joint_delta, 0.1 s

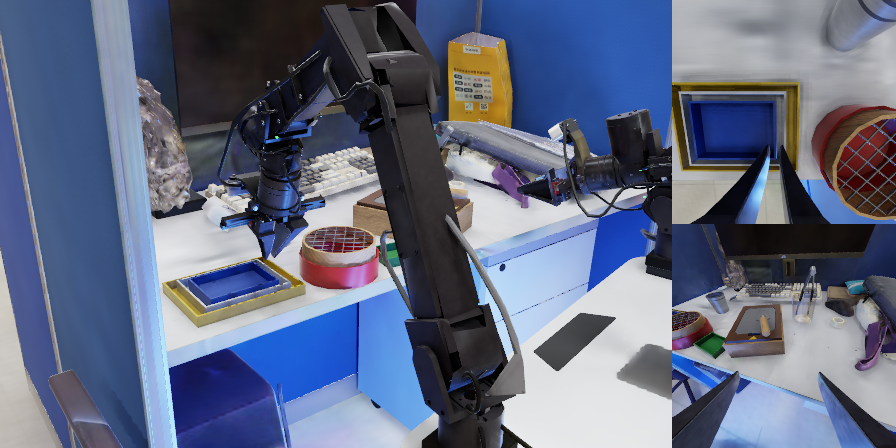R joints 3 2 2 -16 -2 2, 237 -272 107, 94 12 -32, 12 -99 -4, 88. L joints -16 115 88 -44 -4 -5, 434 176 59, 30 -6 -95, -21 -98 0, 13. Camera -255 759 450, 64 -68 -36, -73 -69 0

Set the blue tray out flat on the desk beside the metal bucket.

L505521498521501504499
